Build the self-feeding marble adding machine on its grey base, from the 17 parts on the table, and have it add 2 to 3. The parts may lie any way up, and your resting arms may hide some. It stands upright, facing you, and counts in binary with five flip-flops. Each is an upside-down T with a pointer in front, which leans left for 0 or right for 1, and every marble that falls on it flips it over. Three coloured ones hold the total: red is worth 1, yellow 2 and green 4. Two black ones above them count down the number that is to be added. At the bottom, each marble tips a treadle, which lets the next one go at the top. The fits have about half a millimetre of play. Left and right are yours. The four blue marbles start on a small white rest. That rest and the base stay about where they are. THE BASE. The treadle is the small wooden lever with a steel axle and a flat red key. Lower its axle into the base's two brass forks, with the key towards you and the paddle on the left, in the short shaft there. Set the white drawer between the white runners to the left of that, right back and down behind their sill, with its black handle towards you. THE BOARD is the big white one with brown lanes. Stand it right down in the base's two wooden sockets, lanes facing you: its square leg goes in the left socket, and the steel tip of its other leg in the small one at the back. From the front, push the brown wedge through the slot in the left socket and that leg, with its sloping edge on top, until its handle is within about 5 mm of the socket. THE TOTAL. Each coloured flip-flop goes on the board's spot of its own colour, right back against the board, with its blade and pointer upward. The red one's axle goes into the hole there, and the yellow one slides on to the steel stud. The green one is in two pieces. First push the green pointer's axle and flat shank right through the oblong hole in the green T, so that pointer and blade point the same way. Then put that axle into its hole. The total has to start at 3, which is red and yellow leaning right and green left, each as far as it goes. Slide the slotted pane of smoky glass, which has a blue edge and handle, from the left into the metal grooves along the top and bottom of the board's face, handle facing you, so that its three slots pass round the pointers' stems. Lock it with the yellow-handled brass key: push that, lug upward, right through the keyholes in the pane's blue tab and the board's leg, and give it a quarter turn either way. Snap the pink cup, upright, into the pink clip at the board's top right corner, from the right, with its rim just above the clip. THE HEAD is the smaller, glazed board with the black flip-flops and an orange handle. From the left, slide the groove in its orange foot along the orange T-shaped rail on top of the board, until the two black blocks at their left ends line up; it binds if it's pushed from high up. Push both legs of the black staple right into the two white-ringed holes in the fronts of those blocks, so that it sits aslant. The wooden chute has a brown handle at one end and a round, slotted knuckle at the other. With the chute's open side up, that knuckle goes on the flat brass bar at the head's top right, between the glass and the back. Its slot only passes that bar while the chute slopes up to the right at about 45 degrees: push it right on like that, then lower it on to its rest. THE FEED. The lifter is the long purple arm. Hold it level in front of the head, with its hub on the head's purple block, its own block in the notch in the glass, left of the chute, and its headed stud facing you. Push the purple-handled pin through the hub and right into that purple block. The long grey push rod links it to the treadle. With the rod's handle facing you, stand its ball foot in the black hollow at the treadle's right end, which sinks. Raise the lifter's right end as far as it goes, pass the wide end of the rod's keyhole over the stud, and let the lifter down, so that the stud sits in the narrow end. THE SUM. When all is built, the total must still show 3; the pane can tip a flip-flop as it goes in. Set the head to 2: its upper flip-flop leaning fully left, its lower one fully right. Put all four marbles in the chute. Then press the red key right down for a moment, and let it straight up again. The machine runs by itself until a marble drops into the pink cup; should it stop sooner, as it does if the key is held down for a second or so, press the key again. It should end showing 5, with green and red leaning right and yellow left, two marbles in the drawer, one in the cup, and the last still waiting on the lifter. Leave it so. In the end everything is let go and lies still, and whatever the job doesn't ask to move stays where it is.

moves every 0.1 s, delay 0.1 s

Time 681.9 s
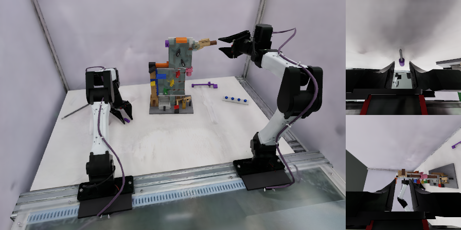C540 R553589486450507586519598503040 L438683456524594474570502571043

hold
L502485500501499500500
L504472500502499501500
L506464500503498500500
L507457501504498500500
L504462499503498501500
L501467497502499501500
L499473497
